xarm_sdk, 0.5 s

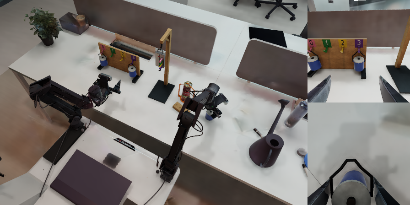R 468 -368 51, 33 -25 -91, -60 -80 1, 65. L 295 217 190, 100 9 -2, 9 -100 -1, 74. Camera -399 -448 1189, 53 30 -80, 49 -87 0
right.set_servo_cartesian([468.5, -367.8, 51.2, 179.6, -24.5, -36.7])
right.set_gripper_position(633)
left.set_servo_cartesian([294.8, 217.0, 189.7, -149.0, -88.8, -25.6])
left.set_gripper_position(720)

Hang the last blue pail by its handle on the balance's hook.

right.set_servo_cartesian([460.5, -324.2, 103.6, 179.9, -45.1, -32.0])
right.set_gripper_position(240)
left.set_servo_cartesian([294.7, 217.2, 189.5, -148.6, -88.7, -26.0])
left.set_gripper_position(714)
